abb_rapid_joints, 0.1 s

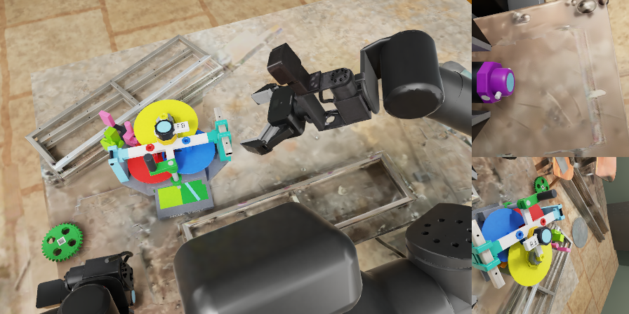R joints -55 -73 32 -136 -98 56 -2, 389 -115 327, 43 69 -58, 85 -53 0, 107. L joints 125 114 81 -151 157 -79 66, 228 230 28, -1 1 -100, 99 -16 -1, 64. Camera 12 44 877, 48 -18 -86, -35 -94 0
T_ROB_R: MoveAbsJ [-54.7,-73.2,31.9,-136.4,-98.2,55.9,-1.9], vmax, fine, tool0;
T_ROB_R: g_MoveTo 106.6;
T_ROB_L: MoveAbsJ [125.2,113.6,81.4,-151.4,156.7,-78.7,66.1], vmax, fine, tool0;
T_ROB_L: g_MoveTo 63.9;

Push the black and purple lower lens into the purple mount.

T_ROB_L: MoveAbsJ [125.9,113.7,81.7,-150.9,156.8,-78.3,65.4], vmax, fine, tool0;
T_ROB_L: g_MoveTo 63.0;
